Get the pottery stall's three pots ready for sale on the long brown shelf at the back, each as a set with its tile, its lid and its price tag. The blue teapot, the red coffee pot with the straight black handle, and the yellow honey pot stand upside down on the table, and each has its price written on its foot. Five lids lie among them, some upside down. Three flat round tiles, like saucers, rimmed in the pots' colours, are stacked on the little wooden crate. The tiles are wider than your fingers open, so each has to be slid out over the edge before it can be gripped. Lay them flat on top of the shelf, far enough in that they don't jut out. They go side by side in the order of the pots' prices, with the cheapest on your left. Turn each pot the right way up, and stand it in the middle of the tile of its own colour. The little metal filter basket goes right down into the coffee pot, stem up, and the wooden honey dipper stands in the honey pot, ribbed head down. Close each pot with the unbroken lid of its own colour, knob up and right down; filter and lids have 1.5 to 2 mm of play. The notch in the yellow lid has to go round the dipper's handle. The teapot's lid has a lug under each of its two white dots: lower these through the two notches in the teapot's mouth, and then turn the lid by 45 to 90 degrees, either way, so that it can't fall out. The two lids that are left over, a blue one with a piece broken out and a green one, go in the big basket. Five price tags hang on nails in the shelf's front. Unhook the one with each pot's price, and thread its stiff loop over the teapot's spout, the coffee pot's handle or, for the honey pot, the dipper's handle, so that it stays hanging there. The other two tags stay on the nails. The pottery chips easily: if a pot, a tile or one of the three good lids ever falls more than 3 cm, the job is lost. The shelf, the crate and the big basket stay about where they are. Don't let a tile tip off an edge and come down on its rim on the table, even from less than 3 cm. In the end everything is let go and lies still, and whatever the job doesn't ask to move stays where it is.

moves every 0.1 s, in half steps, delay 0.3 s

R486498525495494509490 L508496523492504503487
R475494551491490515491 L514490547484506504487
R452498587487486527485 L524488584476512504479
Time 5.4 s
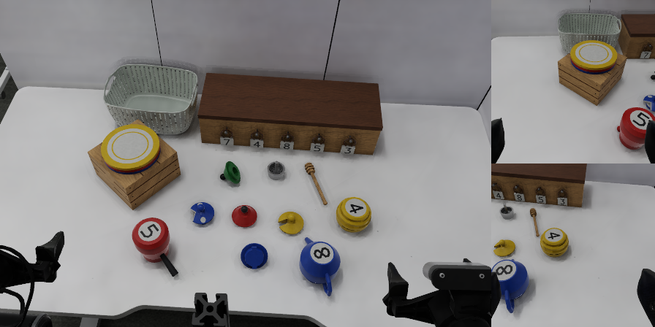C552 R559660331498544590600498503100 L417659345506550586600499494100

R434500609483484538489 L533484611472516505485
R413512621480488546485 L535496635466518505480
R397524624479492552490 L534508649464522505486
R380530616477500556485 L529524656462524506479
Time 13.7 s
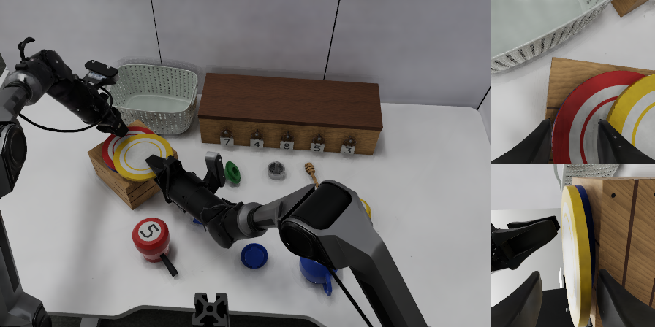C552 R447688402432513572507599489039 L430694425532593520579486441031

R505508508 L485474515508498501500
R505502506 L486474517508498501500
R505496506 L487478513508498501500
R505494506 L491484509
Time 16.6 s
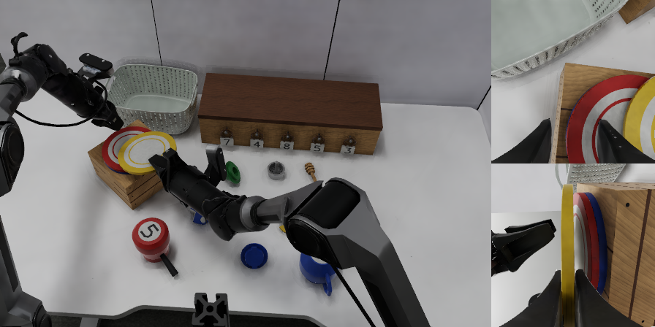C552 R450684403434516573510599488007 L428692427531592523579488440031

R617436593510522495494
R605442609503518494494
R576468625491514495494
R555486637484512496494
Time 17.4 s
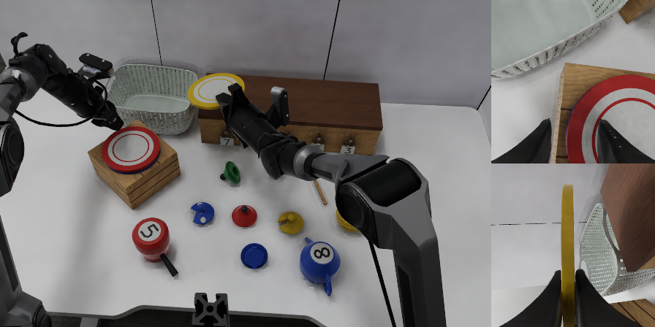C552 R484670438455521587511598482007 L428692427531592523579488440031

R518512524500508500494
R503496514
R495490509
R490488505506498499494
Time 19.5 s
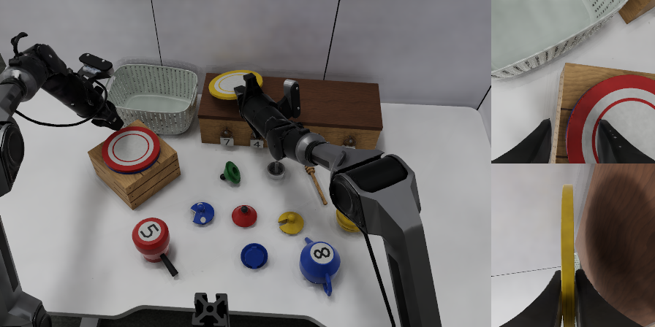C552 R491679448463526589511596476007 L428692427531592523579488440031

R496502498500500504509
R498500500500500504505
hold
R498506498
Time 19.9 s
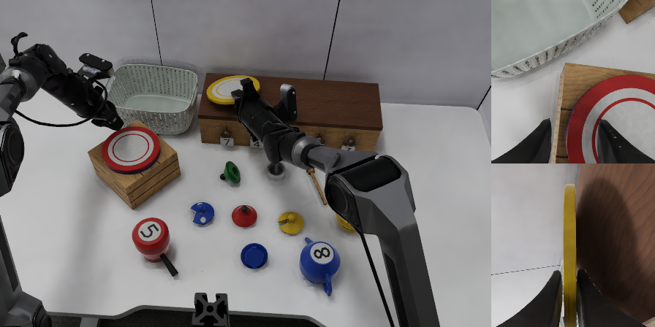C552 R489682448463526589511597476016 L428692427531592523579488440031

R500506498
R500504500490502497512
R500502502483502494512
R500504500473498489509
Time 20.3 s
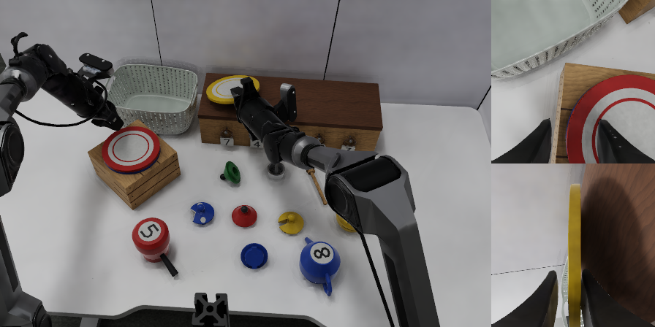C552 R489681448463525589510597477016 L428692427531592523579488440031

R500504498467496487500
R501506492462496485500
R503508488460498484500
R510510481466502485500
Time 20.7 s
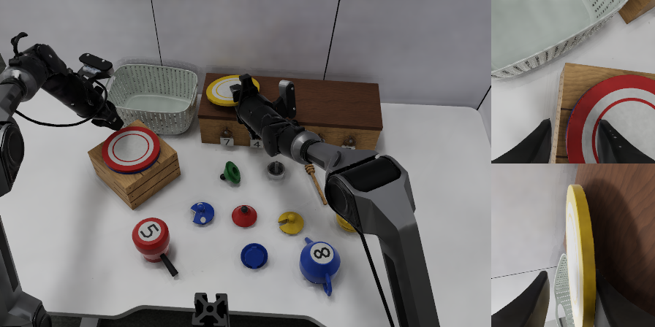C552 R488683449463537585514593466029 L428692427531592523579488440031

R520512476474508484500
R521508470485504487500
R519498470491504493500
R513494469494500497500
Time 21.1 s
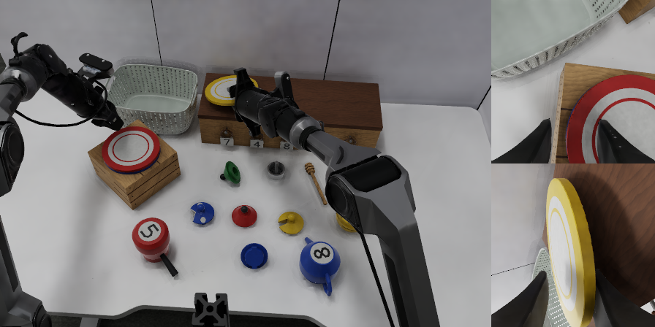C552 R488684448465552578520585452030 L428692427531592523579488440031

R511496471
R509492471
R511486471
R508486477
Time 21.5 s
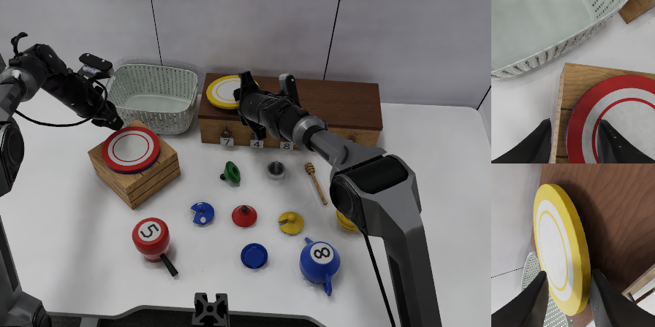C552 R491684445469557576522582448030 L428692427531592523579488440031

R503494486
R501502490
R501506490
R501506490
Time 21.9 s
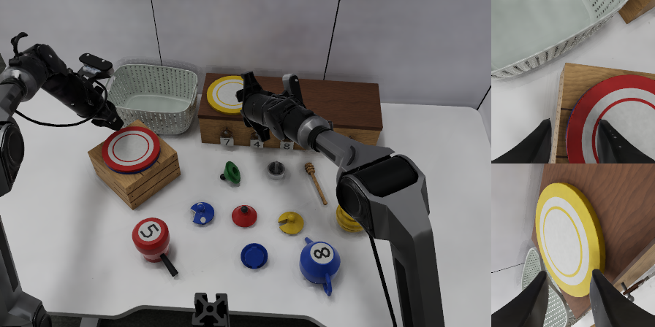C552 R492681442469557576523582448030 L428692427531592523579488440031

R501506490
R501504492
R502502496
hold
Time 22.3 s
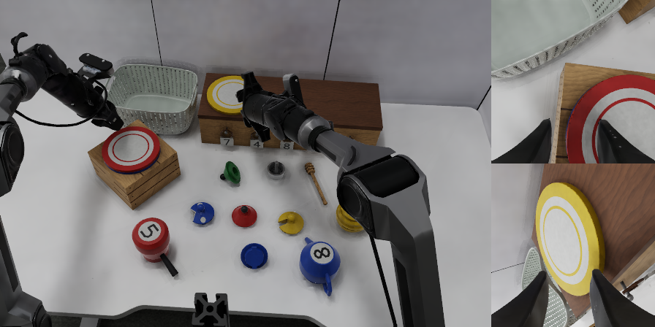C552 R492682442469557576523582448030 L428692427531592523579488440031

hold
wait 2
R483498473506492501500 L502512500
R465494447512484503500 L506522497
R435486412519476514500 L506530497
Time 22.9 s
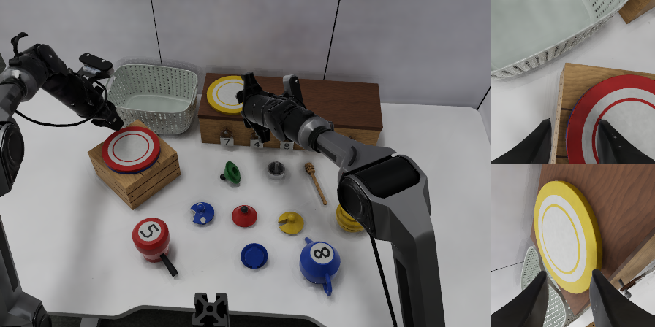C552 R492682441469557576523582447030 L428692427531592523579488440031

R417476389526472524500 L504534500
R402476373529476535506 L506534501502502498500
R395480367530480543506 L508534501
R392496378532486541500 L508528499
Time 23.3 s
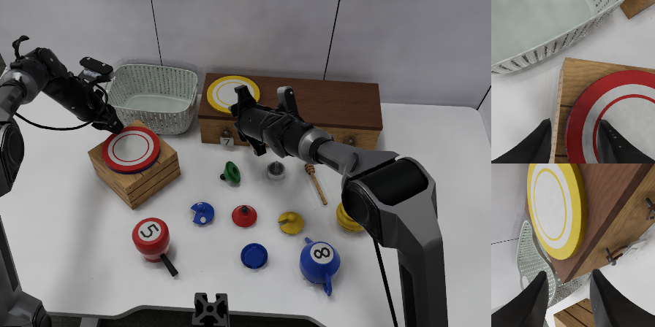C552 R487682430460553575525585453030 L428694426531592523580488441031

R391510390534490537500 L506520501
R404530415536494525500 L515514493
R415554432535498513500 L525512484
R440554456530500503500 L532512475
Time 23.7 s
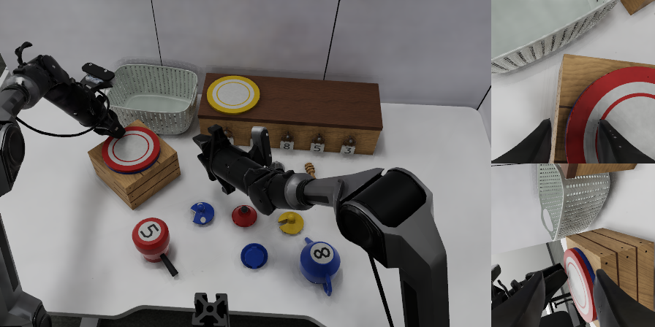C552 R466679404440527576508596472035 L428697426532592523579488440031

R459546472524502500500 L536508473
R477520490516502500500 L537508470
R490502501510502501500 L537508468
R497496506506502501500 L535508471
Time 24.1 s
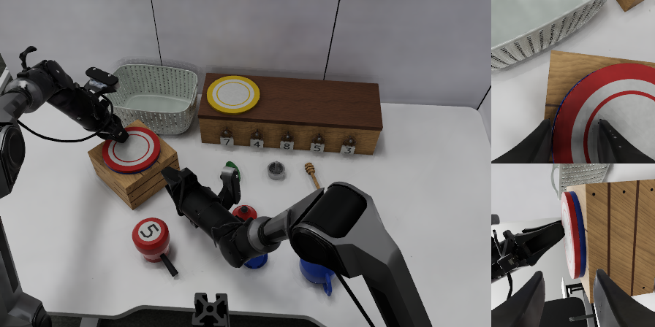C552 R455687393438514577505599486035 L431698423531592524579489439031

R499498506 L534508473
R499498506 L524508482
R499498506 L517506488
L512508495
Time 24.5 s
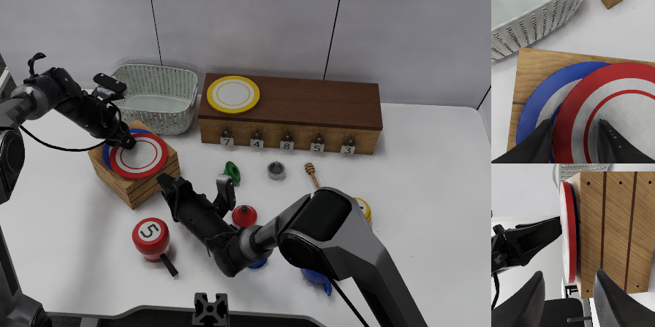C552 R454689392438511578506599490035 L436698418531592524578489439031

L510508495
L508506497
L508506497
L508506497
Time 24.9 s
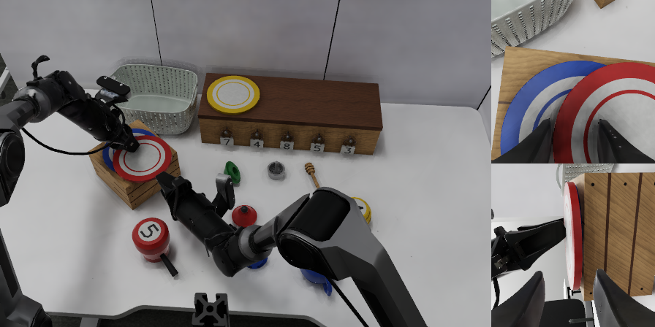C552 R453689393438509578505600492035 L437698417531592524578489439031

L506506497
L504506498
L502506498
L502506496
